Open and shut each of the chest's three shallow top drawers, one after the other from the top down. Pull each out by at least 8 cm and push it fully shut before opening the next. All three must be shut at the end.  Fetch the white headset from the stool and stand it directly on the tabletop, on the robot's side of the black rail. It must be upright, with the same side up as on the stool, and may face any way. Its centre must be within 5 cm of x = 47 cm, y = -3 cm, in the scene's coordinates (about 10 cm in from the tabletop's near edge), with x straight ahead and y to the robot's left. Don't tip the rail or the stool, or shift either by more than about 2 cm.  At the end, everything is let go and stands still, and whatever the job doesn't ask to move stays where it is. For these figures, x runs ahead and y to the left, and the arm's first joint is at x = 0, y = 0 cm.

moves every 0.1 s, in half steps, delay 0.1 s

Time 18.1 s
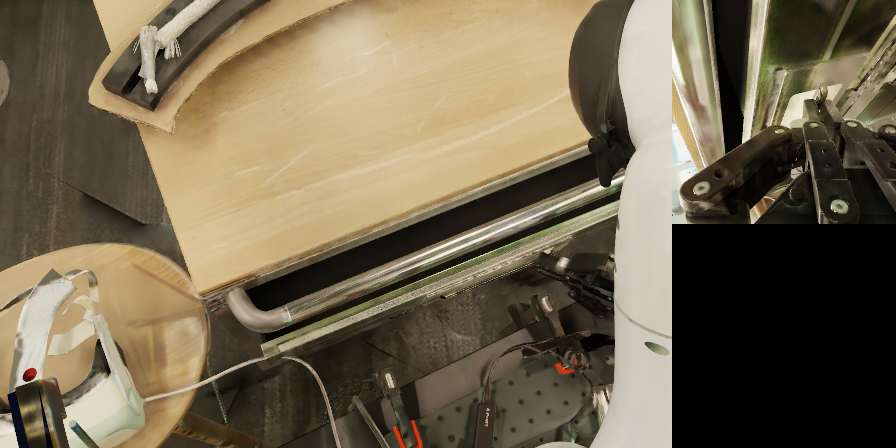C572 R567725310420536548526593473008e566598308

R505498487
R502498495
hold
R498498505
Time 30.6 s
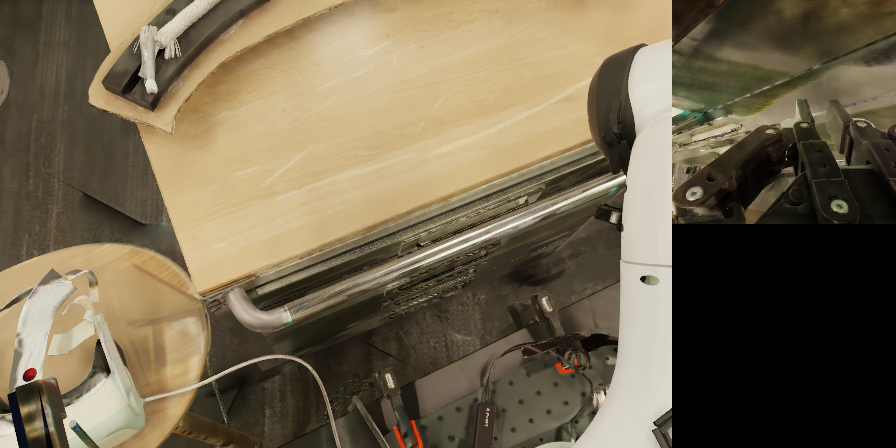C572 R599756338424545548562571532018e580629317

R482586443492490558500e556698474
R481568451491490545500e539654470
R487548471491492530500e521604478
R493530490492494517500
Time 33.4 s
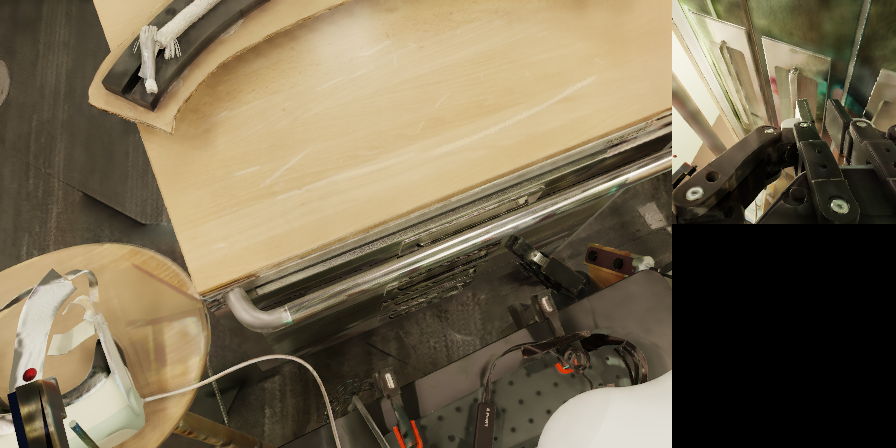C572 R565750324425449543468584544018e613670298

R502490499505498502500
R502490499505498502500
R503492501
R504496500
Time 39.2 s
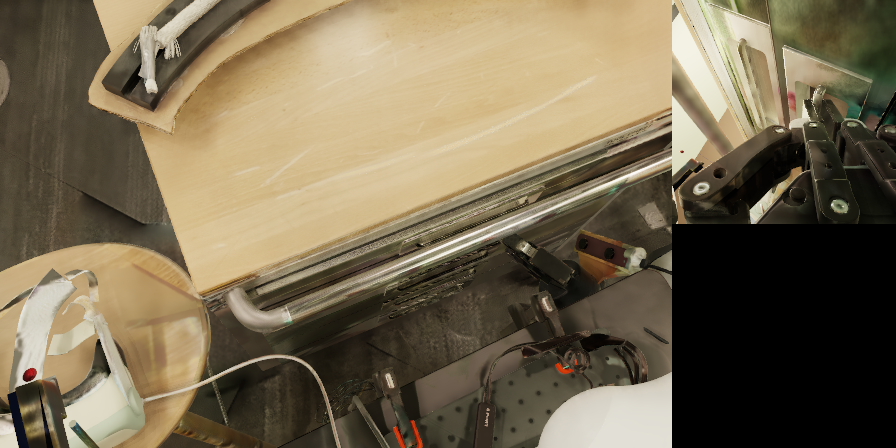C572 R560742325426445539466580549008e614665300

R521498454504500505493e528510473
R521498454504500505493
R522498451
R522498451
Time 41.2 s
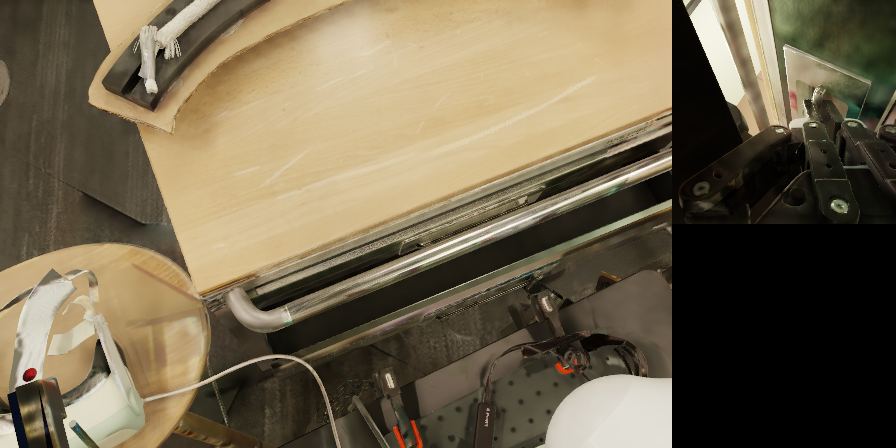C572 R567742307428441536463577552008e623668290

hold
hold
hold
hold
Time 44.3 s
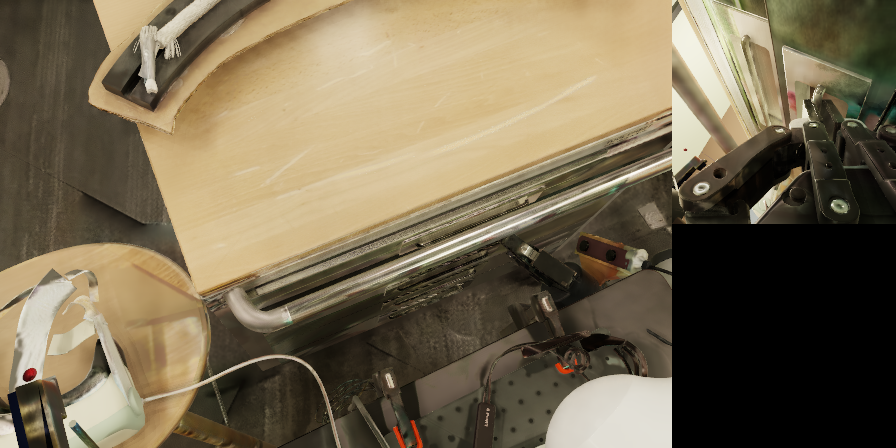C572 R560742325426445538465581548008e622664293

R490500528
R491500525
R492500523
R492500523
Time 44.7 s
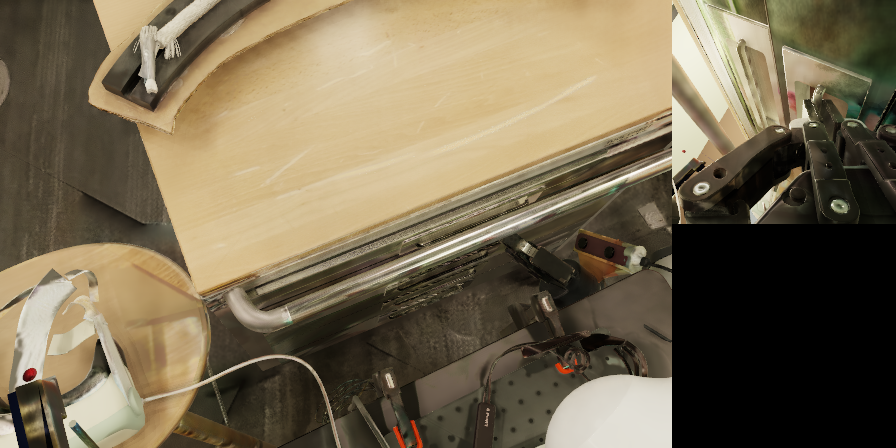C572 R559742326426445538465581548008e622664294

R493500520
R496500517
R498500510
R499500507
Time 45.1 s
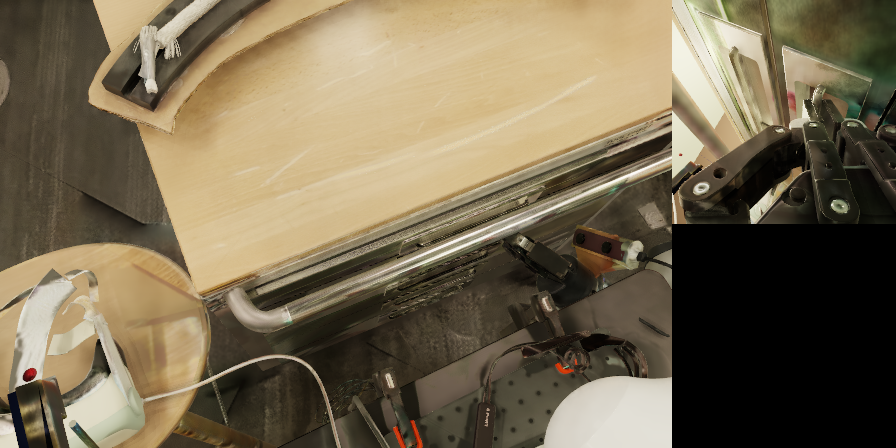C572 R559742328426446539466581547008e621663295

R499500507
R499500507
R501500506
R501500506
R499500507
R499500507
R499500507
R499500507
R499500507
R499500503500500500493
R500500500
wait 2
R500500500500500500514
R500500500500500500510
R500500500500500500509
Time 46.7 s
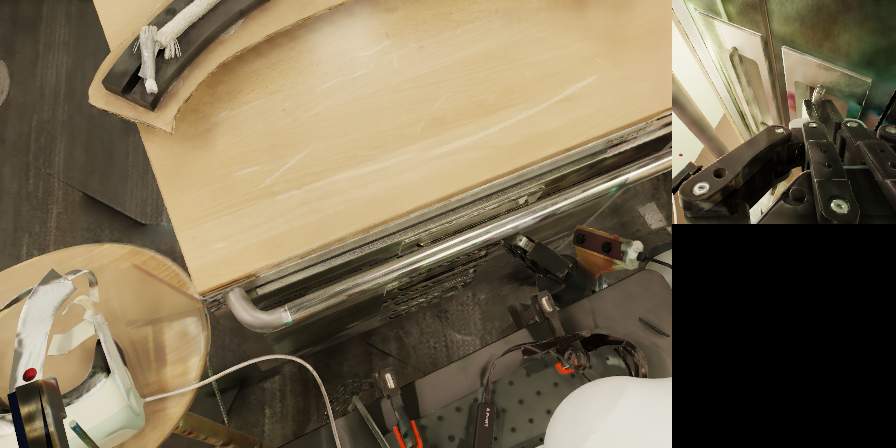C572 R559742328426445539465581547012e621663295

R498506494
R496512491
R495510489
R495510489
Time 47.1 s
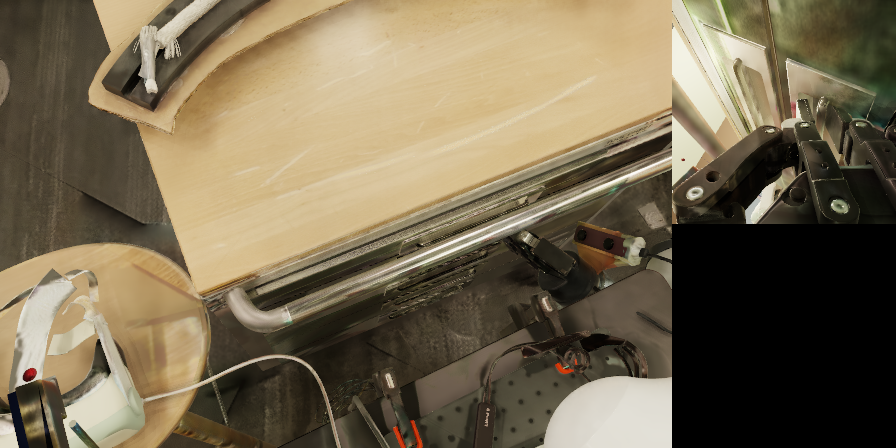C572 R559741329427445540465581547017e621663295

R495510489
R495510489
R495510489
R495510489
R497508493
R499510492
R501514491
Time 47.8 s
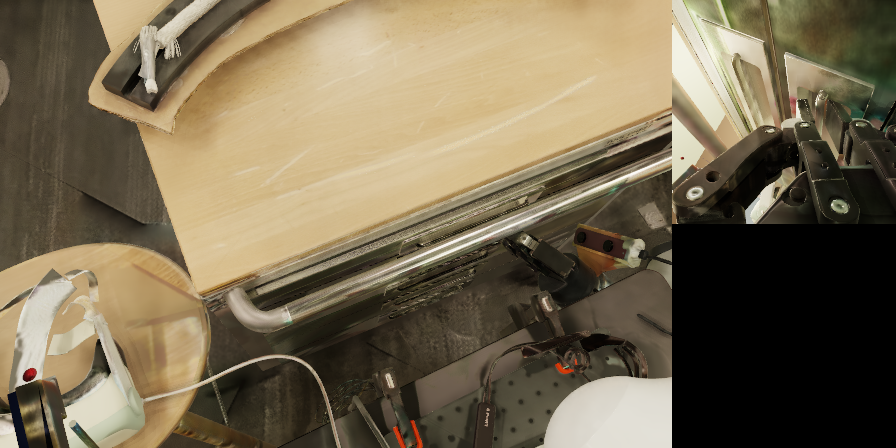C572 R559742328426446540465581547017e621663295

R504516489
R508518488
R519518489
R530514489504502505500
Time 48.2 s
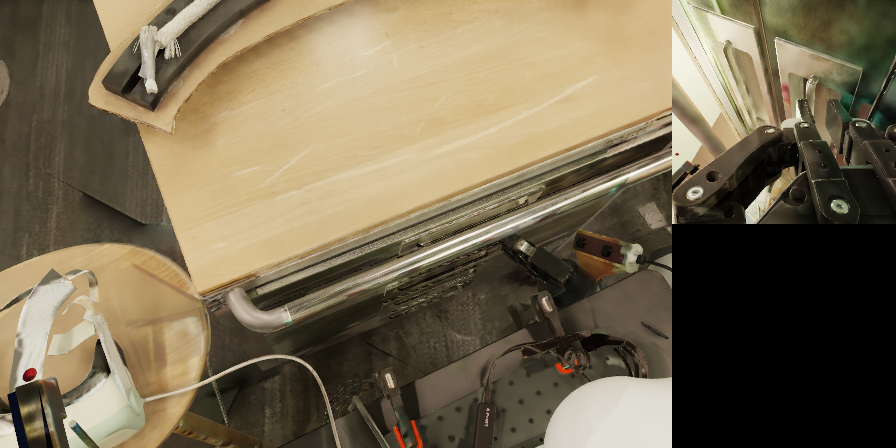C572 R559745326425448540467583546017e621664295

R544518485501502502500
R555522481498502501500
R550528480492502497500
R543534484489500494500
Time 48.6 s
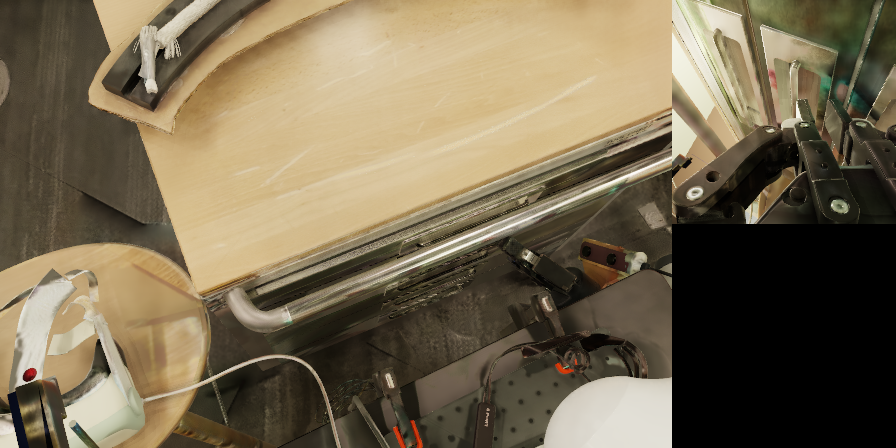C572 R562750324423451540470584544017e621666294

R531540491487500490500
R522542499484500487500
R515540509484500487500
R511534515484502489500
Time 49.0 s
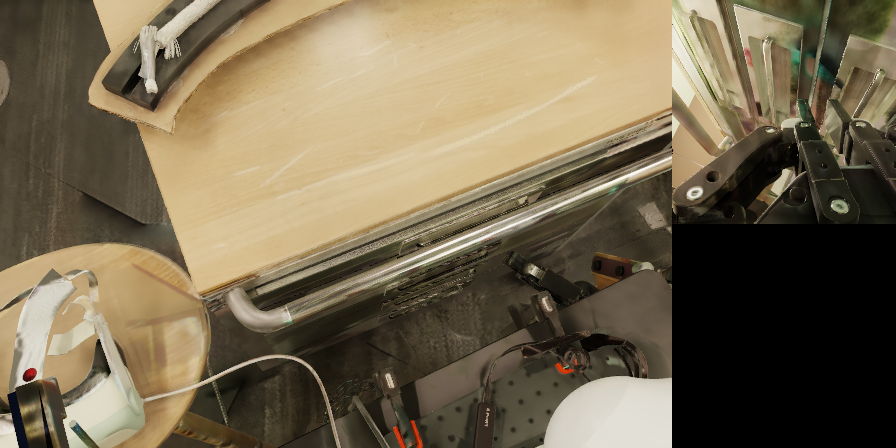C572 R565758320418462542478589539017e621666293

R510524518486502493500e504492500
R507508517488502498500e506492498
R508502518491502499500
R507498521491502499500
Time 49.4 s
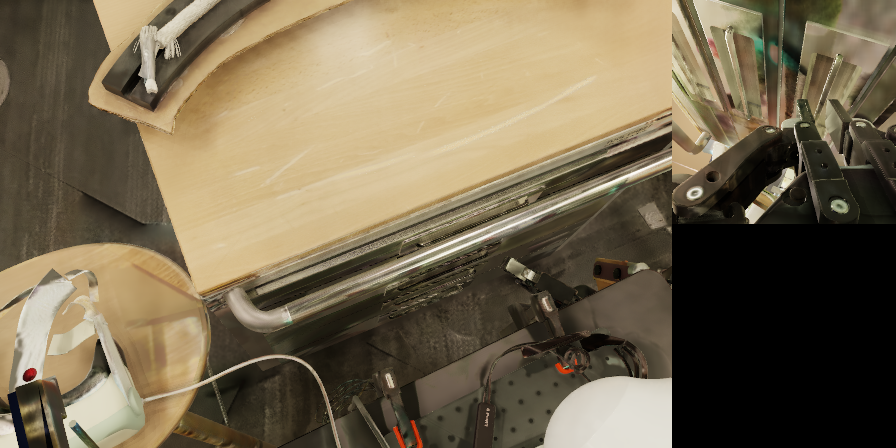C572 R565765320415470543484593534017e621666293

R507498525491502499500
R507498525491502499500
R505498526491502499500
R504496524491502499500
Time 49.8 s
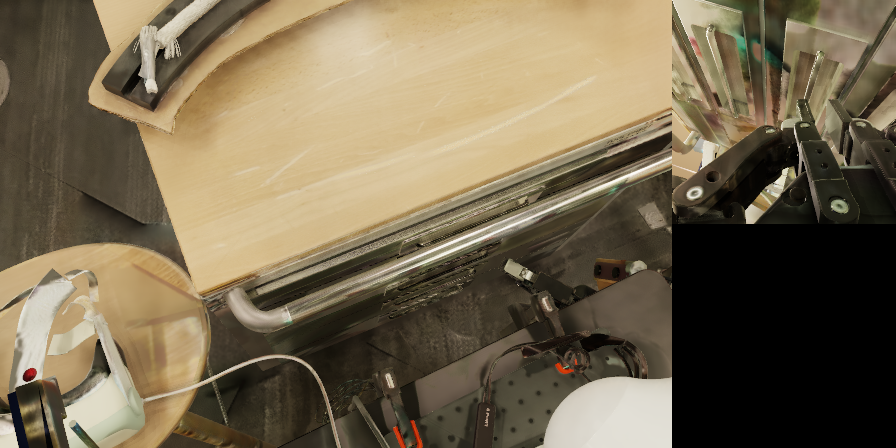C572 R565768321414474543488594531017e621666293

R505492522493502503500
R506486519493504505500e509488496
R506482519496504506500
R508480518496504506500
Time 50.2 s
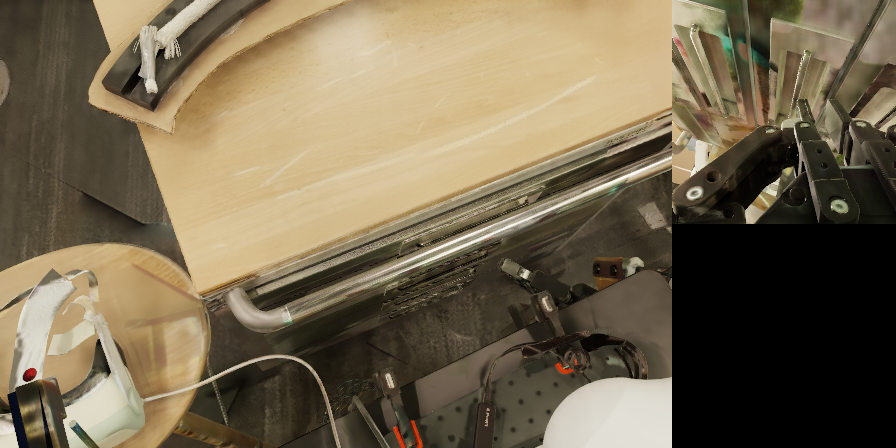C572 R565770322413477543490595529017e621666294

R508476518497506508500
R508476518497506508500
R509476516499506507500
R509480511498506505500
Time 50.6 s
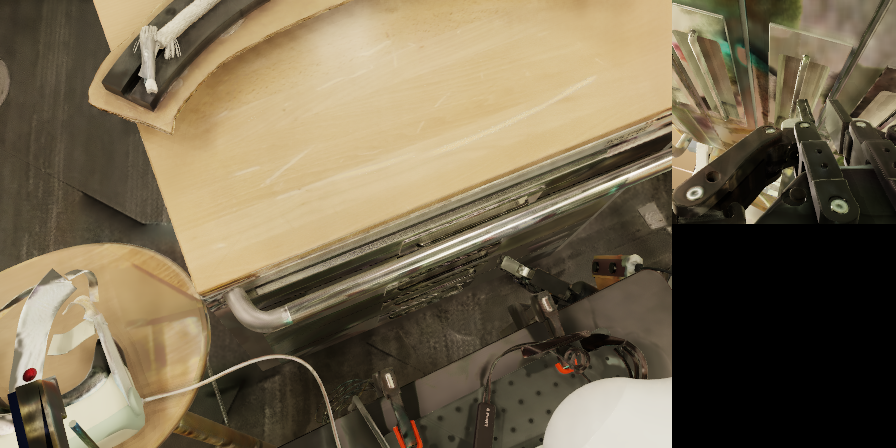C572 R564769323413477543489595528017e621665294

R507486506500504504500
R505492502
R500496500
hold
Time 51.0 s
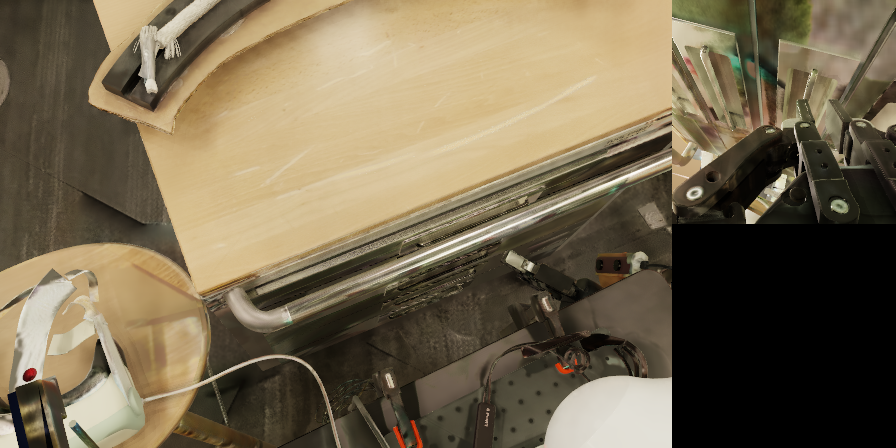C572 R566767324414476545488595528017e622664293

hold
hold
hold
hold
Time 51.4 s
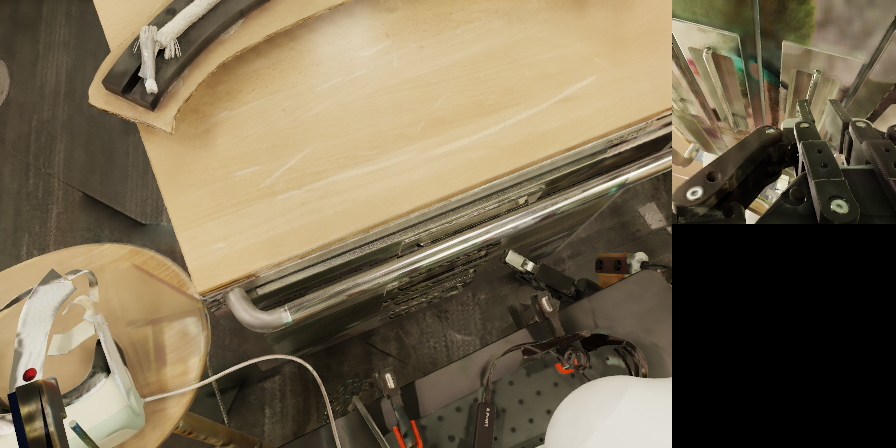C572 R566766324415475546487595528017e622664293

hold
R499504498
R499504498
R499504498
R487502501
R477500503
R472498506
R468498507
R471498508
R473498509
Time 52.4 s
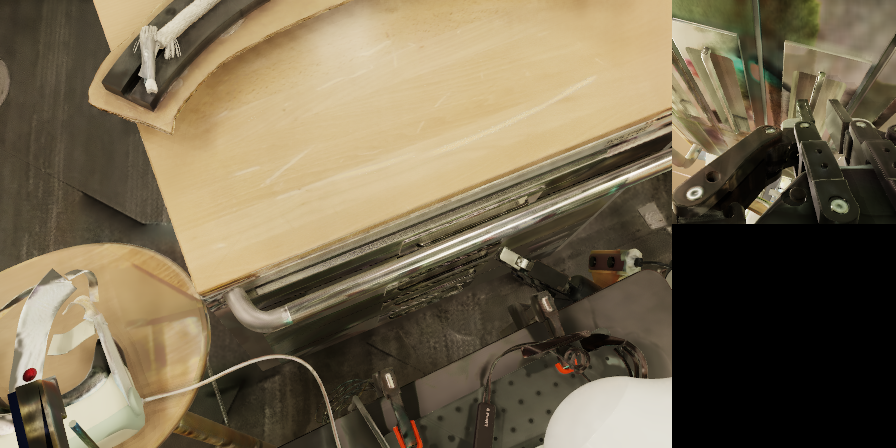C572 R563766325414474545486595528017e621664294

R477500508
R481500511
R483500512499502494500
R486502508499502494500
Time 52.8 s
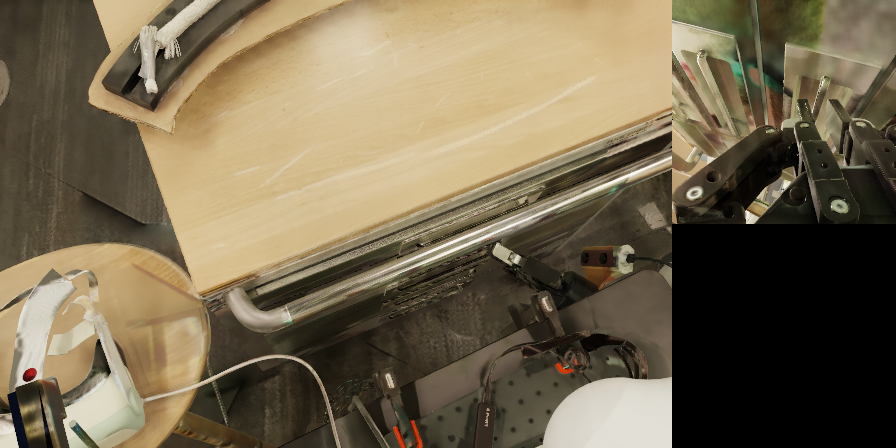C572 R560765326415473545484595528017e620664295

R489502505499500494500
R492502501499500492500
R494502502499500492500
R494502502499500492500
R494502502499500494500
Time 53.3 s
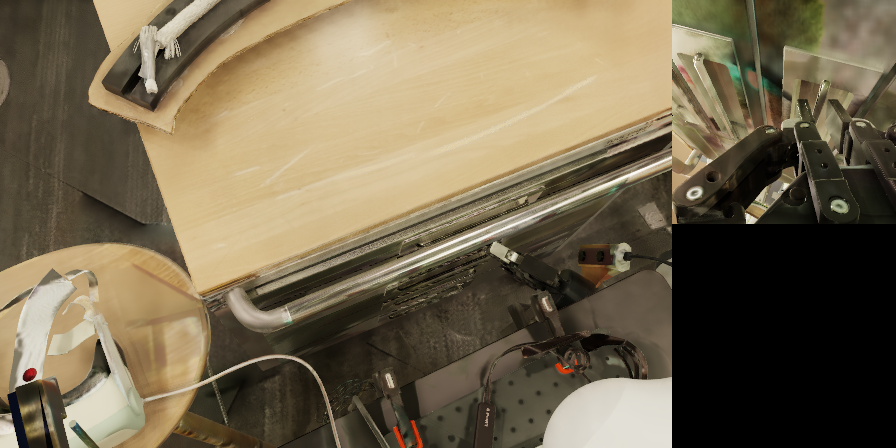C572 R559765327415473545485595528017e620664295

R496500500
R496500500
hold
hold
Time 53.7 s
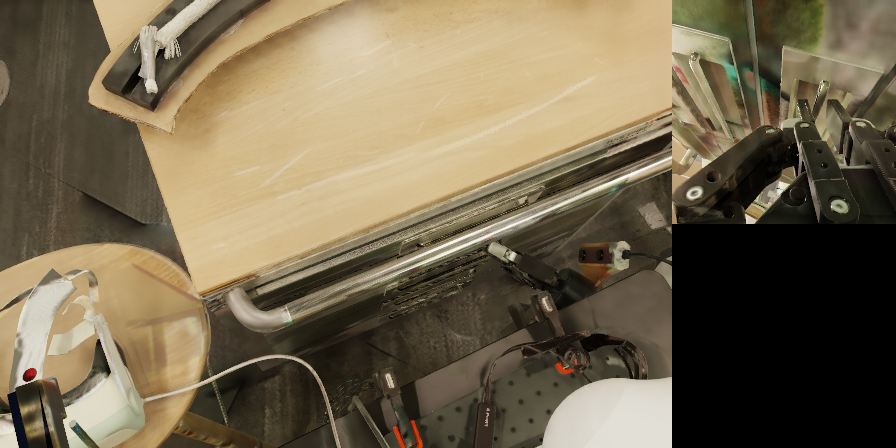C572 R559765327414475545487595528017e620663296

hold
R502502499500500500483
R502502499500500500483
R502500499500500500486
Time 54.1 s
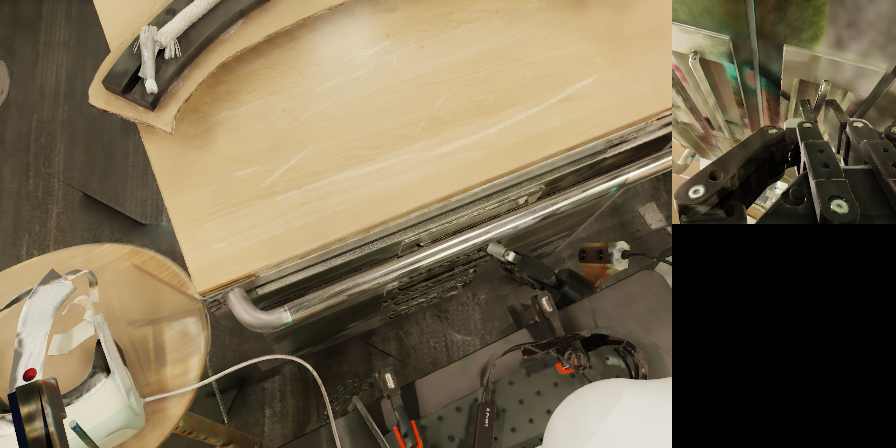C572 R558765327414475545487595528010e620662296

R502498499500500500494
R502500499500500500494
R502500499500500500494
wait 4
R505498496
R505498491
R508498483
R511498476
R514498468501500502494
R517498460
R521498454
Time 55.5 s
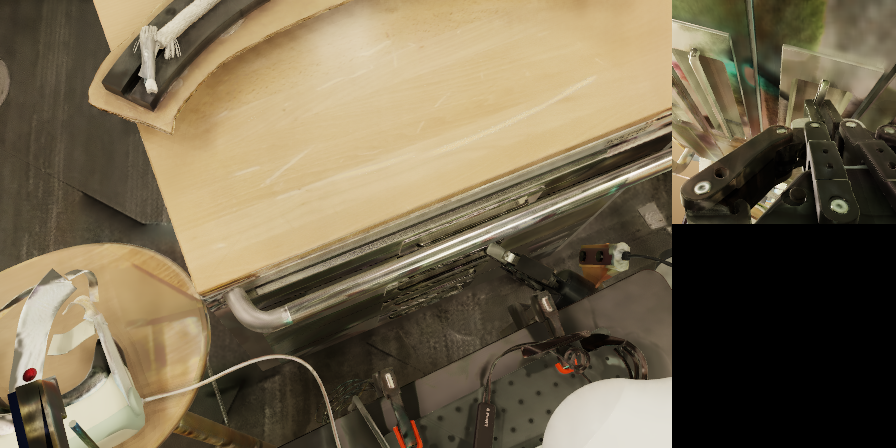C572 R559765326414476545488595528006e620662296

R522498451503500503494
R525498446
R526498443
R527498441504500505494
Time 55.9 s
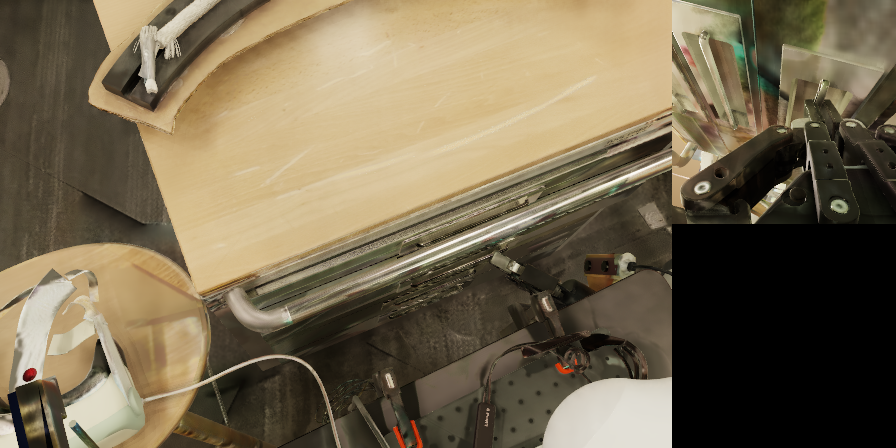C572 R560765322414476545488595528006e621662295

R528498438506500504494
R524498448506500504494
R522498451506500504494e528516464
R520498456506500504494e528516464
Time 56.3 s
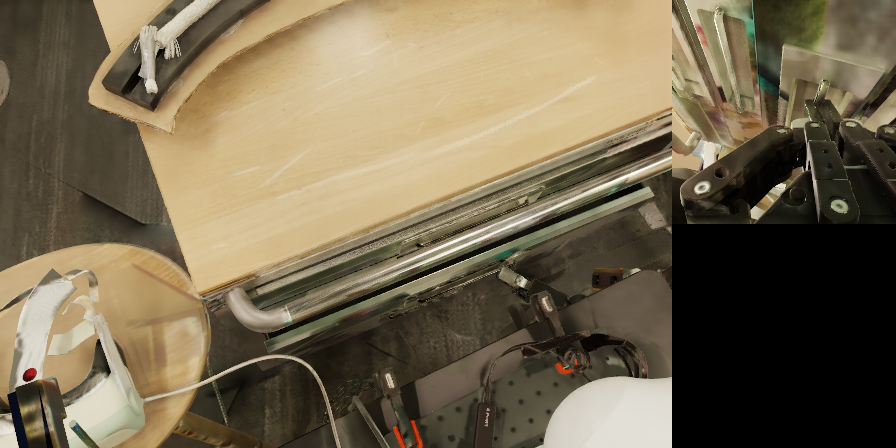C572 R563765317414476545488595528006e622662294

R519498459506500504494
R517498464504500505494
R516498467504500505494
R516498467504500505494
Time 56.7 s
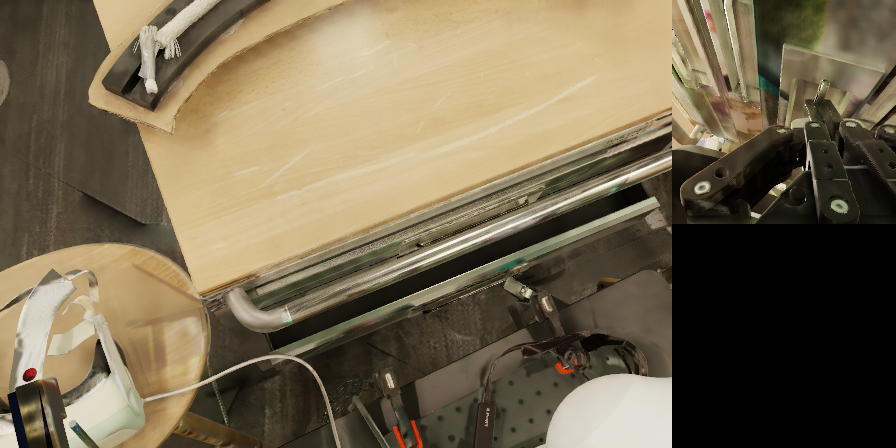C572 R565765313414476545488595529006e625663291

R516498467504500505494
R517498464504500505494
R516498467504500505494
R515498470504500505494e520514470
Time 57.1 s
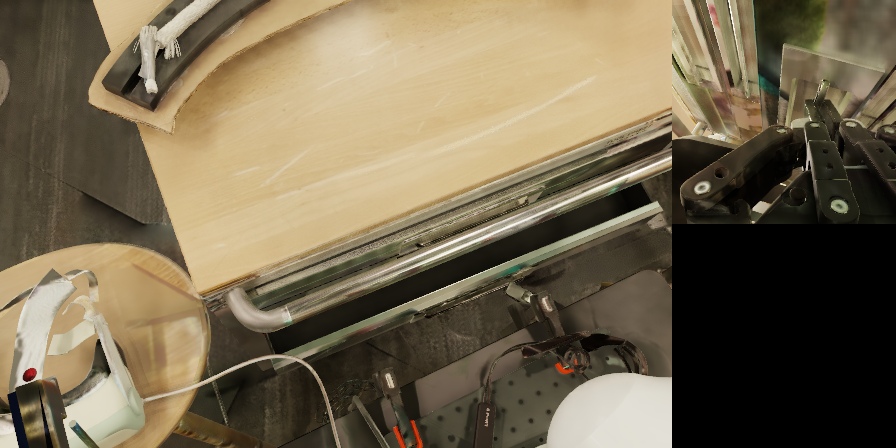C572 R565765311414475545488595529006e625663290

R513498475504500505494e519514472
R510498478504500505494
R510498483504500505494
R507498486504500505494
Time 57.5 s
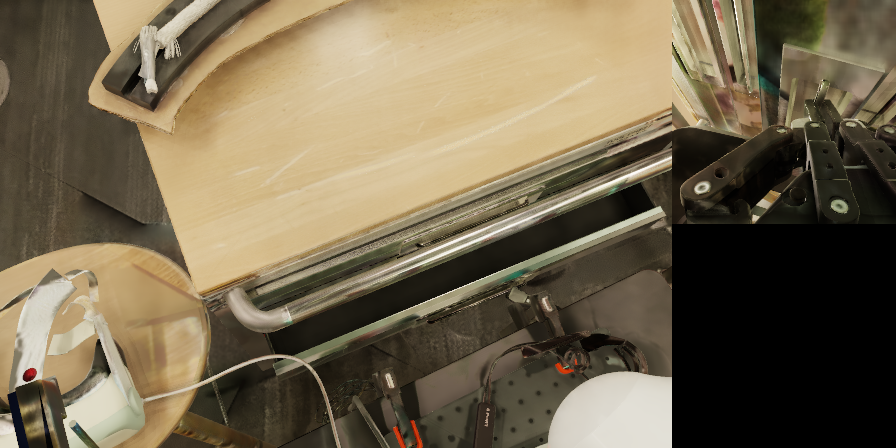C572 R566765309414475545488595529006e626663289

R506498489504498505494
R506498493504500505494
R504498498
hold
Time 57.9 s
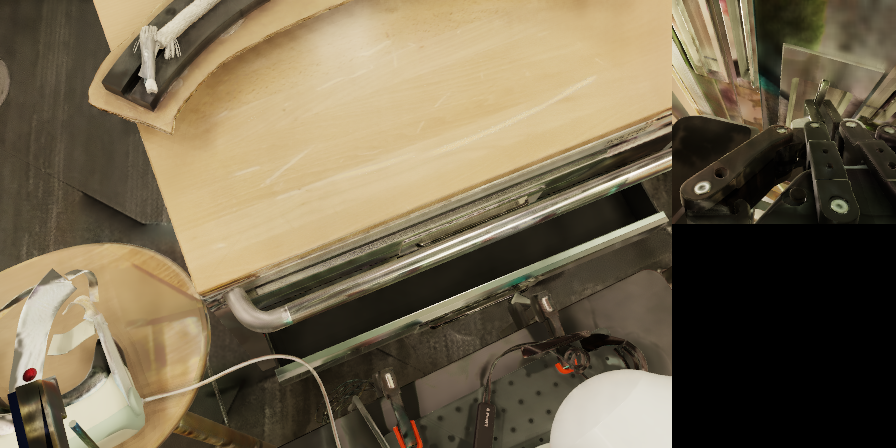C572 R567765307415474545487594530006e628664287

R500498504
R500498504
R500498504
R500498504
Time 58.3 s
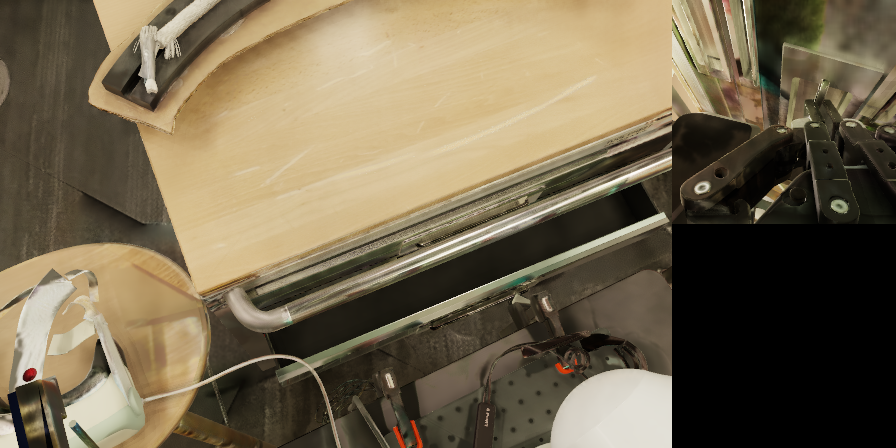C572 R567765307415472545486594531006e628665286

R500498504
R500498504
R500498504
R500498504
R496498515
R491500525
R485500537497500499494
R482500549
R477500558
R475500563
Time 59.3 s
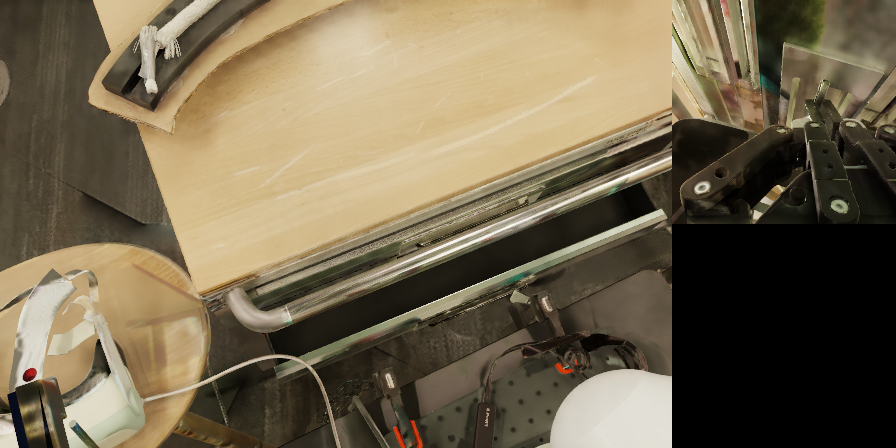C572 R566765309415472544486594532006e627665287

R475500563495500498494
R475500563492500497494
R478500560492500497494
R477500558492500497494
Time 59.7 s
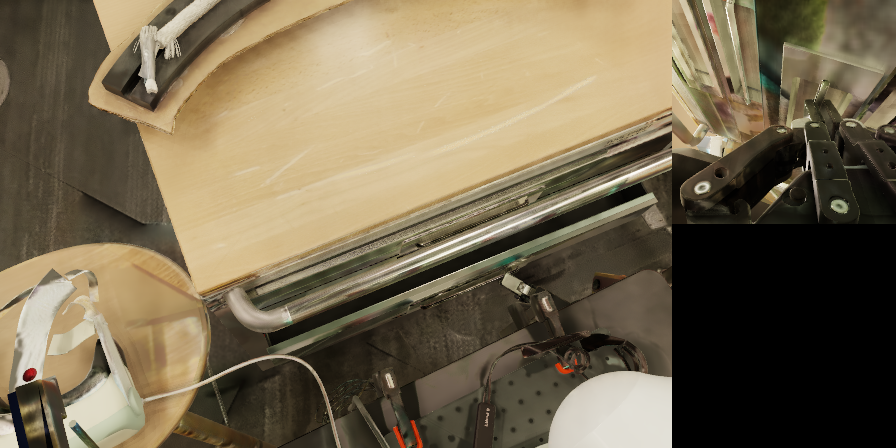C572 R563765316415472544486593533006e625665289

R479500553490500498494
R480500550489500496494
R484500539489500496494
R485500537489500496494
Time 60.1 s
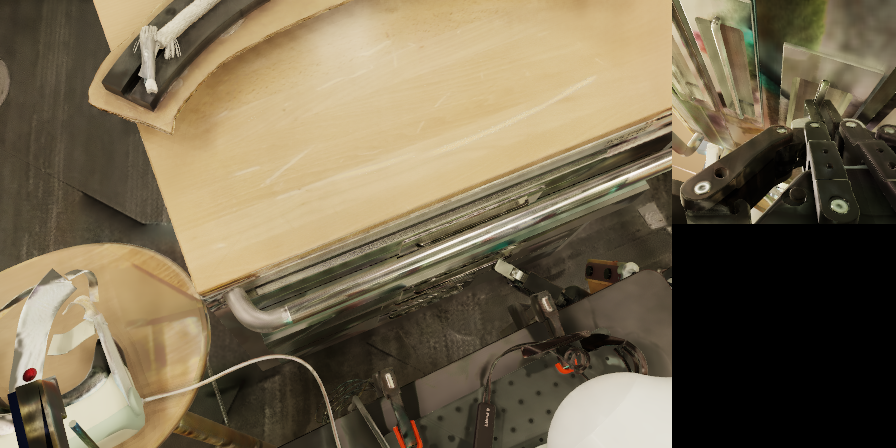C572 R561765321415472544486594532006e624665291

R487500536489500496494
R489500531490500498494
R487500532490500498494
R487500532490500498494
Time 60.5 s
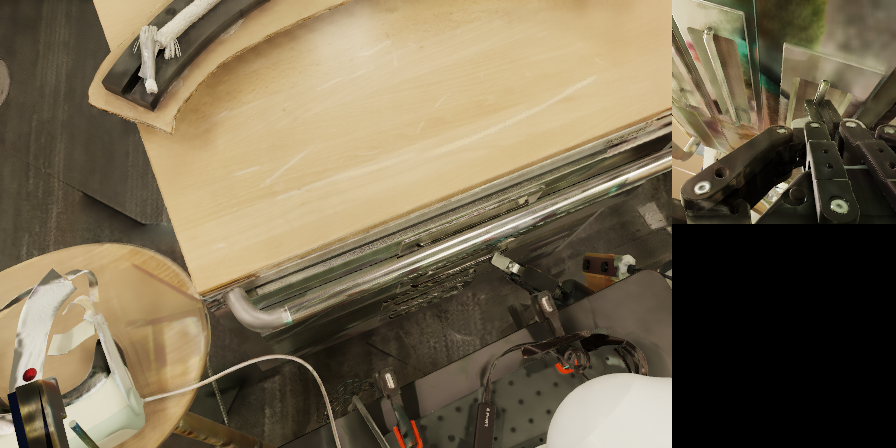C572 R560765323415472544486594532006e623665292

R487500532490500498494
R488500533490500498494
R489500531490500498494
R489500531490500498494
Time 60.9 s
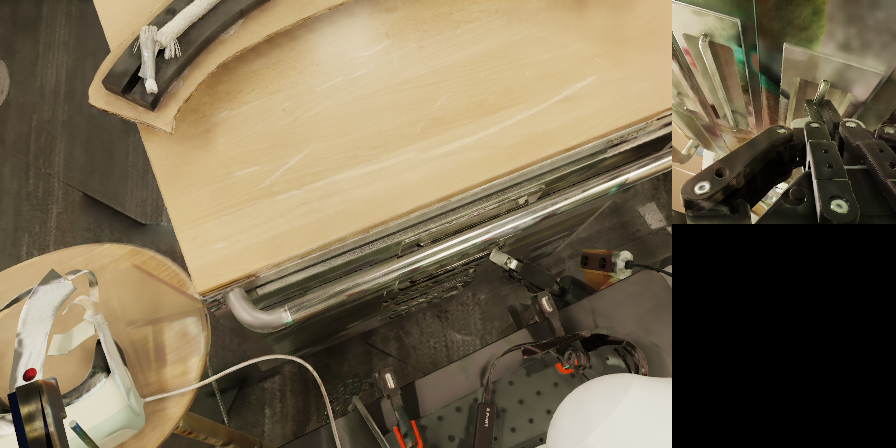C572 R560765325415472544486594532006e623665292

R490500526490500498494
R491500524490500498494
R492500521490500498494
R493500520490500498494
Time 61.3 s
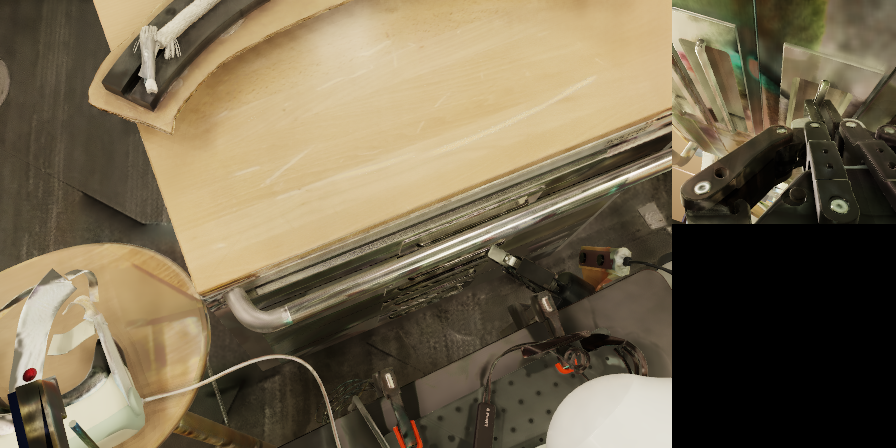C572 R559765326415472544486594532006e623665292

R493500520490500498494
R493500518490500498494
R496500515492502497494
R499502507495502498494
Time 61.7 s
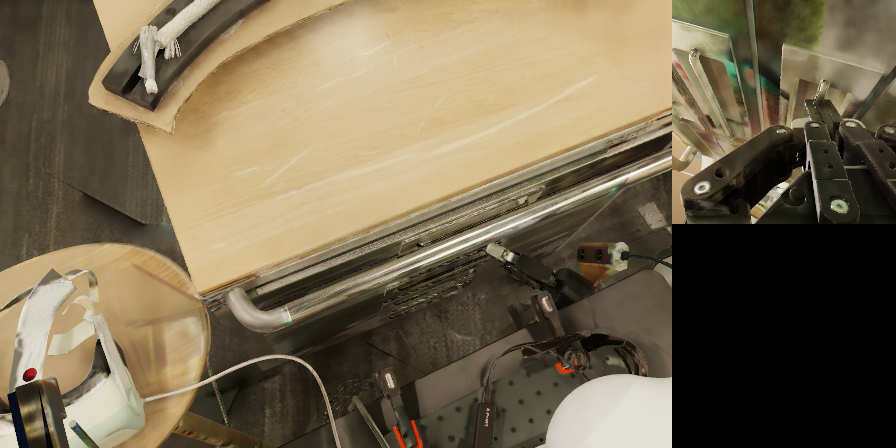C572 R558765327414474544486594530006e622664293

R499502507
R499502507
R499502507
R499502507
R499502507
R499502507
R499502507
R499502507
R499502507
R500500504
R500500500500500500494
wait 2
R500500500500500500514
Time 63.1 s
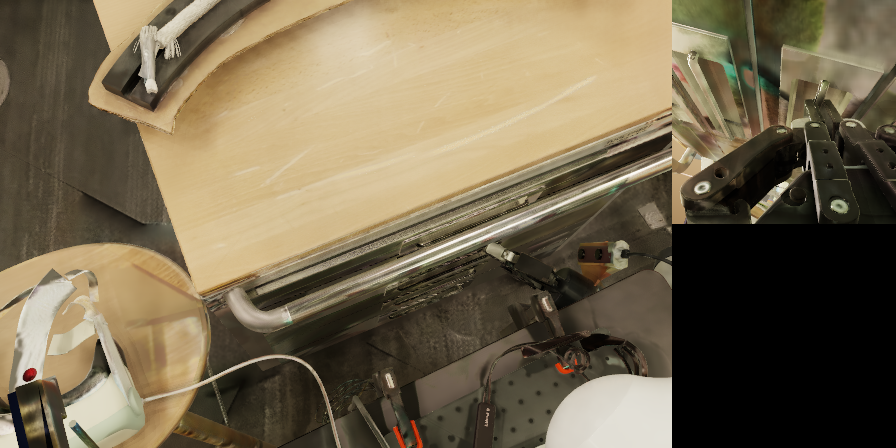C572 R558765327414475544487595528006e622663294

R500500500500500500512
R500500500500500500511
R500502489
R497508484
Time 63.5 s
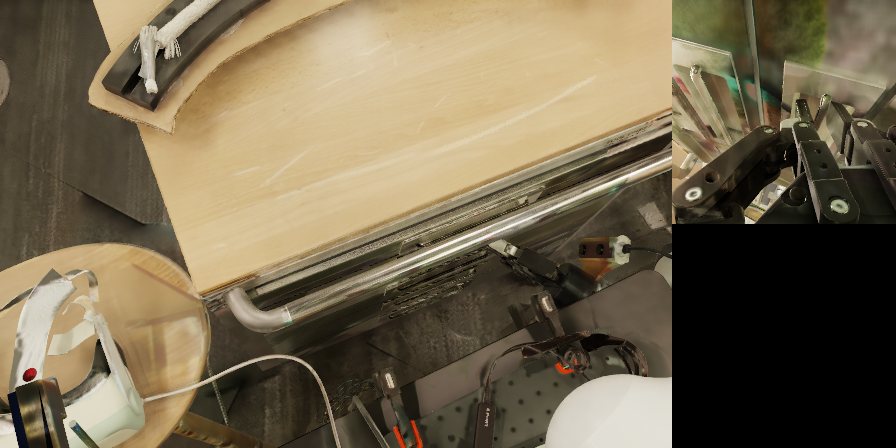C572 R559764330414474545486595528018e622662294

R497508482
R497508482
R498508486
R500508489
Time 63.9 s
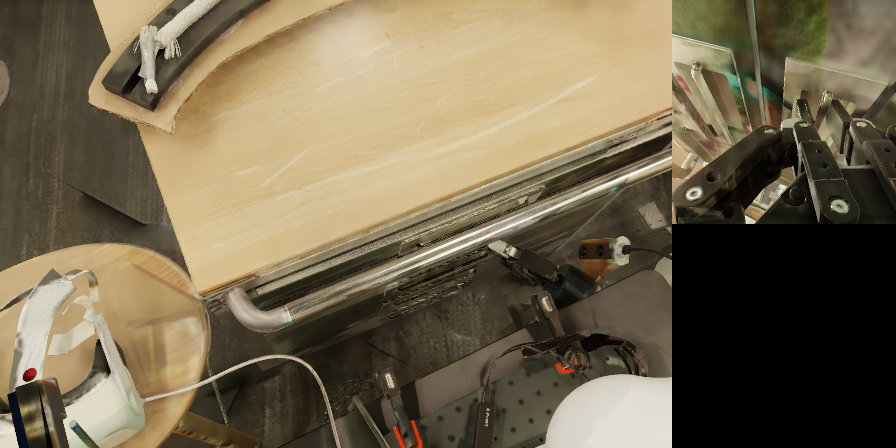C572 R559764329414475545486595527018e622662294

R499506492
R498504494
R499504494
R503506492
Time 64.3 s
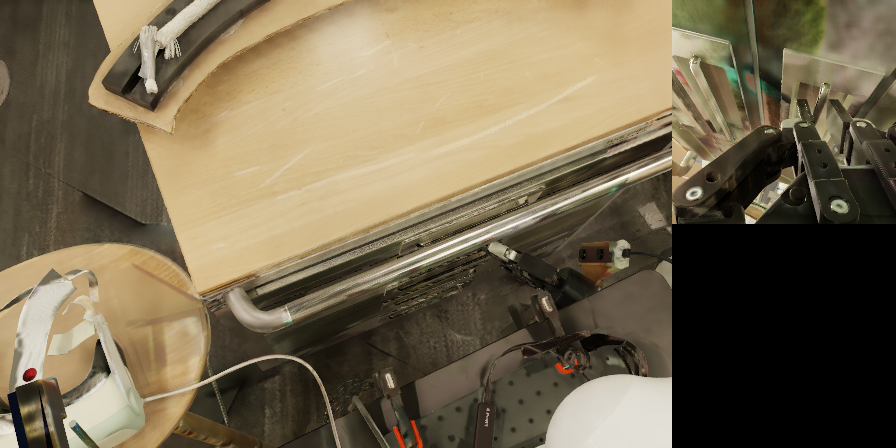C572 R559765328414475545487595527018e622662294

R509508490
R514508487
R521508489
R525506492
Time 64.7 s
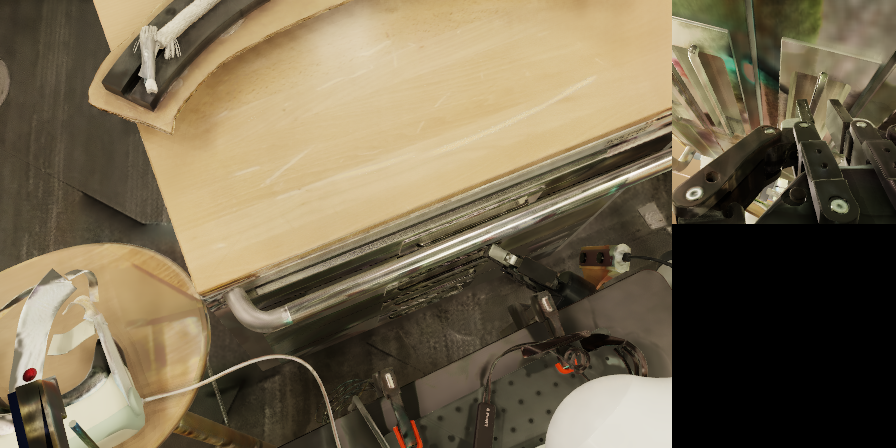C572 R559766326414476544487595527018e623662293

R528502494
R529500496502504504500
R529496496502504504500
R529496496502504506500
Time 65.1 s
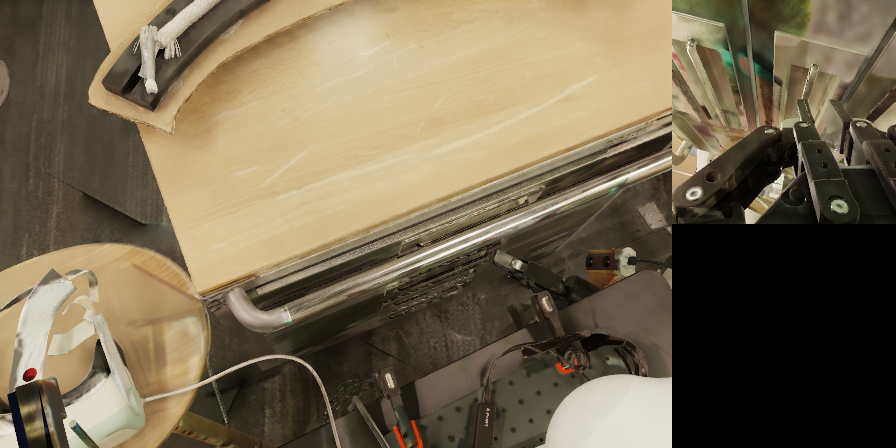C572 R562767324413478544489596527018e623663293

R528494499502504506500
R524494500502504506500
R518492501502504506500
R514492503503502507500
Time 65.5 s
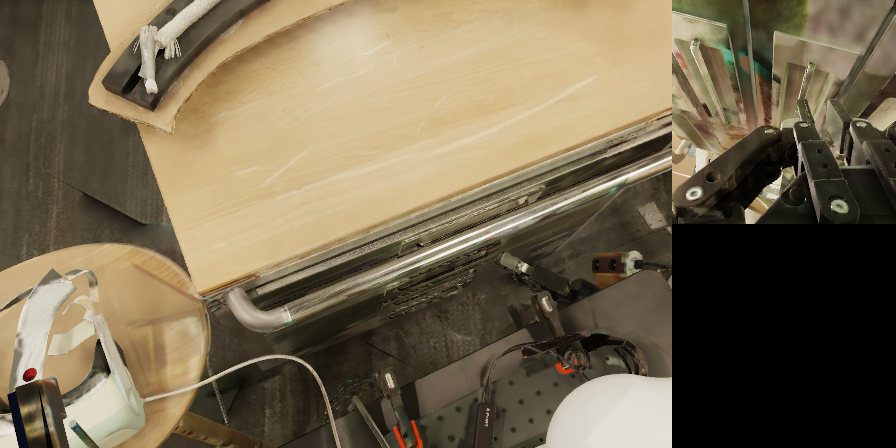C572 R564768324413478544490596527018e623663292

R511490504503502507500
R511492504503502507500
R511492504502502506500
R510494502501502506500
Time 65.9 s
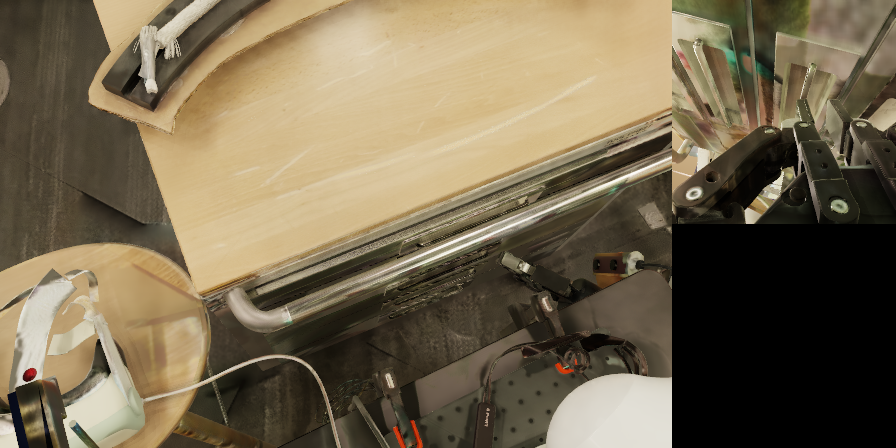C572 R564768324413477544489595528018e624663292

R508496503
R503496503
R502498504
R498498505
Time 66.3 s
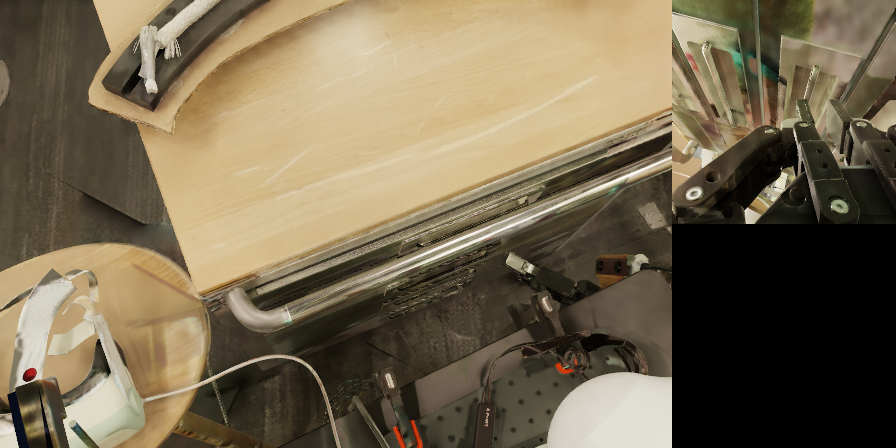C572 R566767323414475545488595529018e624664291

R498498505
R497500503
hold
hold
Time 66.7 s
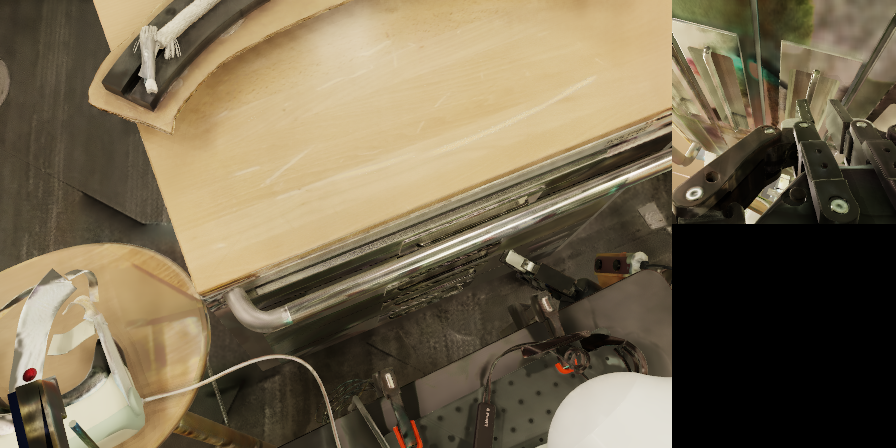C572 R566767324414475545487595528018e624665291

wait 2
R499510494498500494500e493496509
R505530481492500486500e476494526
R519560463485500471500e450492552
R542586456484500453500e417486580
R570594461489498435500e384480600
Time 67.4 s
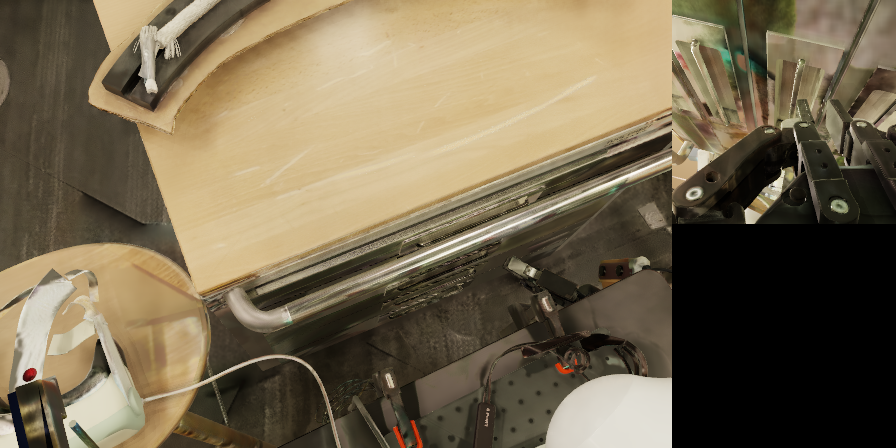C572 R568772321413482546492597523018e621664293

R602580484499494422500e361474608
R626552520511490415500e347466605
R632520554522486414500e348462592
R619492573528486423500e363460572
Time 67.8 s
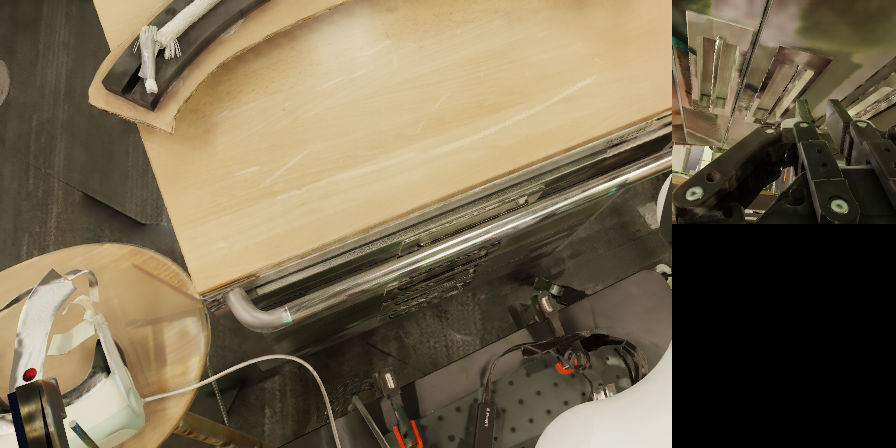C572 R584785319412515545526595519018e606663305

R584478568527488442500e398464551
R547476543522494464500e437472530
R521482519515500480500
R511486506513504490500
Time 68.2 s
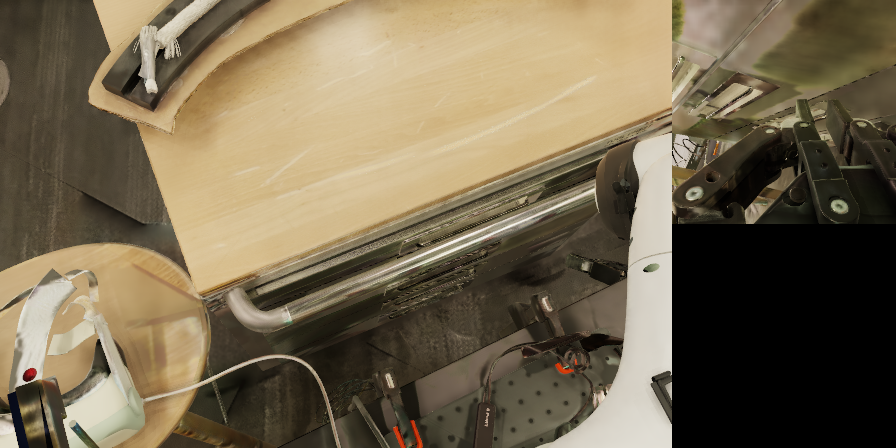C572 R596785327415535539547583529018e591660313

R511488504512506493500
R508488509512506493500
R508486514512504493500
R507486510508502494500
